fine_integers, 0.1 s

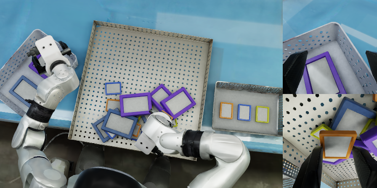R 242 -74 73, 25 -11 -96, 36 93 -1, 38. L 363 318 105, 54 64 -54, 70 -70 -13, 78. Camera 135 -35 966, 19 5 -98, 25 -97 0
24153,-7360,7317,5320,28237,-837,3799,36323,31812,10533,-22565,-8450,-11468,7786

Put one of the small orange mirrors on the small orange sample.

24969,-8023,7595,5147,28390,-569,2166,37295,30309,11302,-21815,-6065,-12637,7800
